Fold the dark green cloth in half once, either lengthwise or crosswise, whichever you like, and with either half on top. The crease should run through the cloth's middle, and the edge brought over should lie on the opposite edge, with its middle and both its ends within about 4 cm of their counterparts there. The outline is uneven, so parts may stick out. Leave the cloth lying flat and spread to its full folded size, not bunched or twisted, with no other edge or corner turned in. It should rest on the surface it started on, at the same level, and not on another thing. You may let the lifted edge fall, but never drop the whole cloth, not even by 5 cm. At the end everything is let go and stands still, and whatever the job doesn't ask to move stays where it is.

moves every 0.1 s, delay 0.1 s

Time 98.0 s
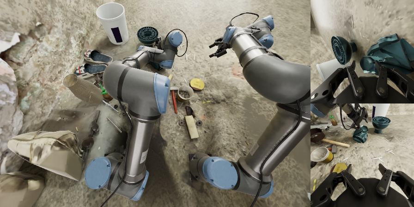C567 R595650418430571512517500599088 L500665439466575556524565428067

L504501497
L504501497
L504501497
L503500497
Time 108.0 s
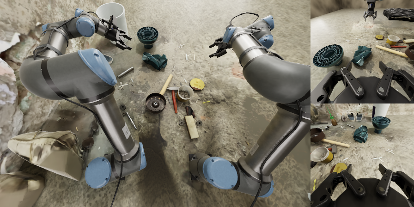C567 R595650418430571512517500599088 L460639425579560508509501400088

L497500499500502498500
L497501500500503498500
L497501500499502498500
L498501500499502498500
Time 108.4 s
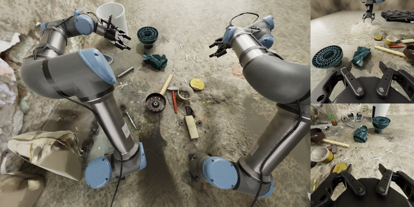C567 R595650418430571512517500599088 L459639424581559505506501400088

L498501499499502498500
hold
hold
L500502501
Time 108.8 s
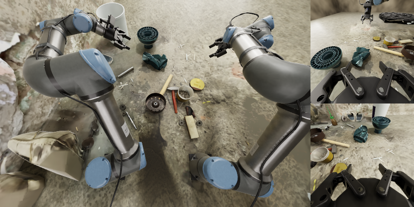C567 R595650418430571512517500599088 L459639424582557503504500400088

L500502501
hold
hold
hold
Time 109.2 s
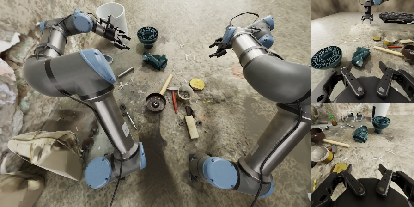C567 R595650418430571512517500599088 L459639424582557503504500400088

R496501501499501499500
R487504505497501497500
R473508512493502495500
R459510518491502492500
R446515522488504490500
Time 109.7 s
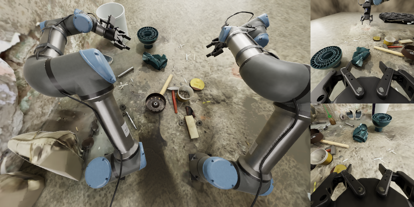C567 R591652420432573510518503598088 L459639424582557503504500400088

R436516524488505488500
R429516525488507486500
R424515524489508485500
R421514523491509485500
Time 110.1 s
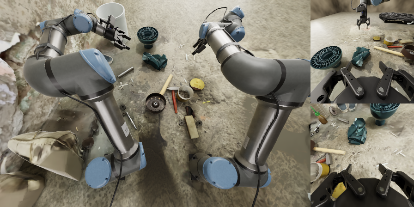C567 R569657428444583502525515596088 L459639424582557503504500400088

R421513520493510486500
R425511516495510486500
R431508513497509488500
R441505510498508490500
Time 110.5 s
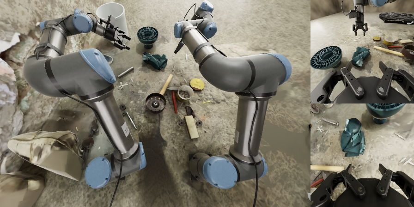C567 R538662436463593499541517589088 L459639424582557503504500400088

R454504506499507493500
R471502504500505495500
R488502502
R497501501
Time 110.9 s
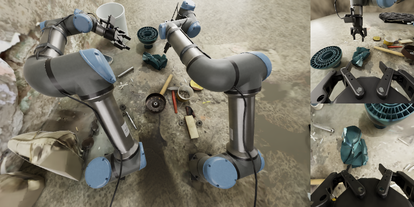C567 R523663438471596501550514586088 L459639424582557503504500400088

hold
hold
hold
hold
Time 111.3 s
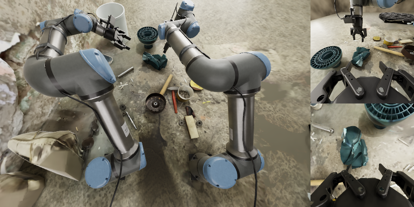C567 R522664438471596501550514586088 L459639424582557503504500400088

R496504503499500500464
R492508505499500500463
R489511506499500501464
R489512505499500501481
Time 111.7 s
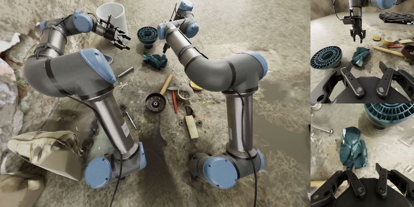C567 R521665439471596501550514586063 L459639424582557503504500400088

R490511506
R489511506498499500500
R489512506
R489512506
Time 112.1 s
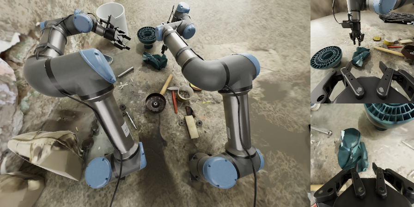C567 R518669441470596500550516585051 L459639424582557503504500400088

R489512505499500500500
R490511506
R490512505498500500500
R491512505
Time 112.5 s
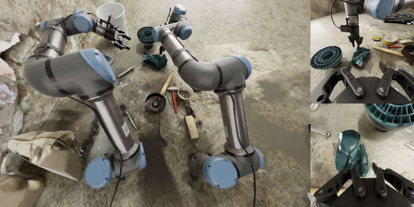C567 R514673443470595498549517585051 L459639424582557503504500400088

R491511504
R492510503499500501500
R493508503
R494508502
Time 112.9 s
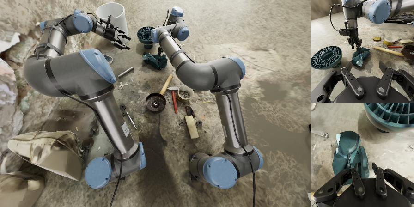C567 R510677444470595496549519585051 L459639424582557503504500400088

R496508501
R496509501
R497509501
R497507501
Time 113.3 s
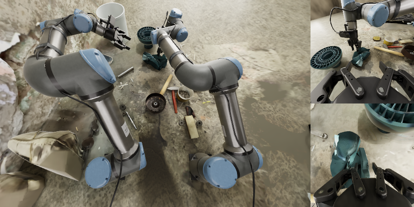C567 R509679445470595496549519585051 L459639424582557503504500400088

R497506500
R497507499
R498507499
R499506500
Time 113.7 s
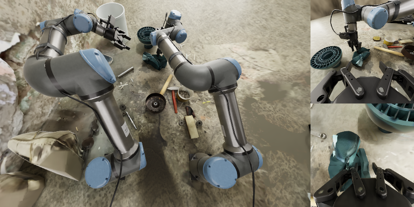C567 R508681445469595496549519585051 L459639424582557503504500400088

R499505500
R499505500
R498503500
R499504499
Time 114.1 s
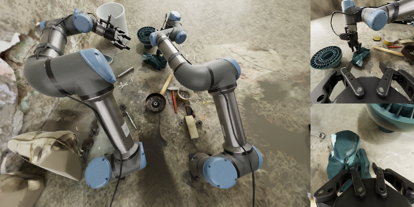C567 R508683445469595496549519585051 L459639424582557503504500400088

R499504499
R499505499
R499503500
R499504500
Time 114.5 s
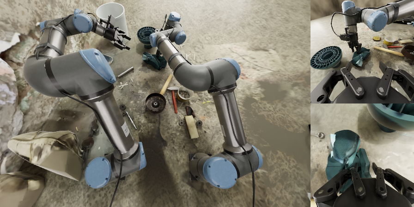C567 R507684445469595496549519585051 L459639424582557503504500400088

R499504500
R499505500
R498504500
R499504500
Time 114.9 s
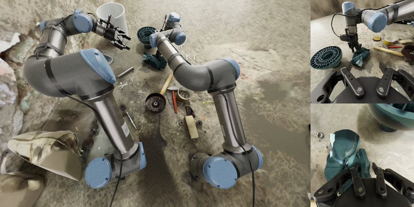C567 R507685445469595496549519585051 L459639424582557503504500400088

R499504499
R499504499
R499504499
R499502500
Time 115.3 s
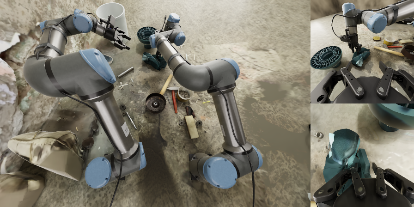C567 R507685445469595496549519585052 L459639424582557503504500400088

R499502500
R499502500
R500502499
R500502499
R500502499
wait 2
R500501499499500499460
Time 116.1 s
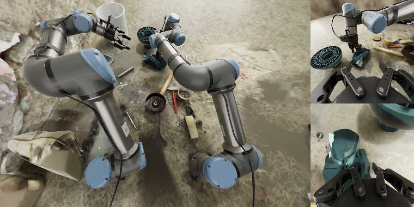C567 R507686445469595496549519585052 L459639424582557503504500400088

R500501499499500499460
R500502499500500500460
R500503500500500500466
R501503500500500500481
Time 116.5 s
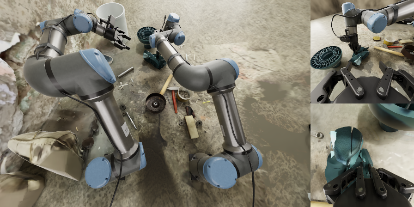C567 R506685445470595496549519585018 L459639424582557503504500400088

R501502500499500499484
R501503499500500500485
R501503499500500500485
R501503499
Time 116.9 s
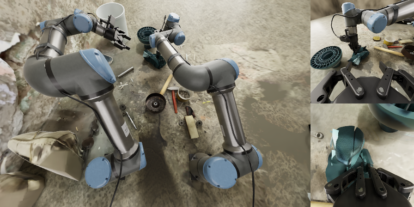C567 R506685445470595496549519585015 L459639424582557503504500400088

R501503499
R501503499
R501503499
R501503499
R501503499
R501503499
R501503499
R501503499
R501503499
R501503499
R501503499
R503496497499501500490
R505490495
R507484494498502500490
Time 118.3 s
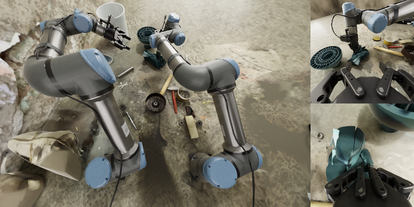C567 R507685444469595496549519585014 L459639424582557503504500400088

R507480495498502501487
R506479495498502501489
R506479494499502501489
R507480492498503501489
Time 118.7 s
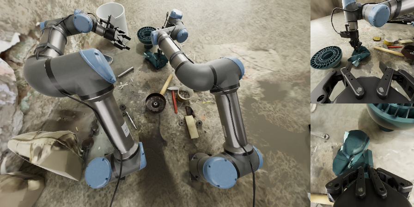C567 R509678442468595495551522583011 L459639424582557503504500400088

R509479491497504502490
R511475489495508504490
R513474486493510505490
R514472484492512506490
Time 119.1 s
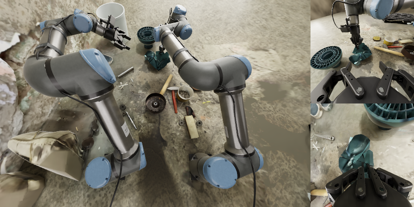C567 R511672440466594493554525580011 L459639424582557503504500400088

R514472484493511506490
R514472484493511505490
R514472484493510505490
R514472485492511506490
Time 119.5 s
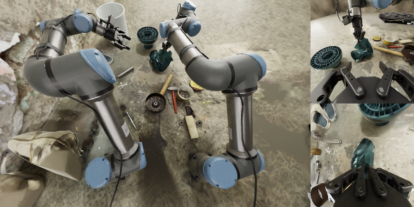C567 R516663434458590490563537569011 L459639424582557503504500400088

R515472486492513506490
R515471487490515507490
R515471487490515507490
R515471488489516508490
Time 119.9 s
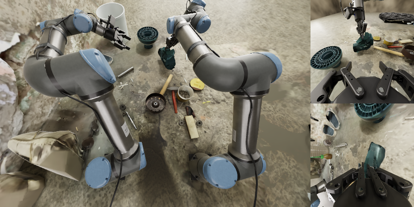C567 R521653429450586488569548554010 L459639424582557503504500400088

R515471488489516508490
R515471488489516508490
R515471487490516508490
R515470487490516508490
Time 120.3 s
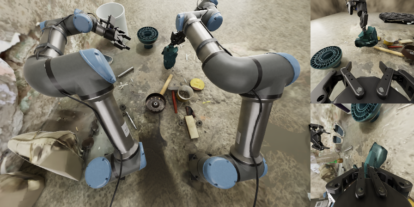C567 R527642424438577487572563529010 L459639424582557503504500400088

R515470488490516508490
R509480493493510505490
R504491497497504502490
hold
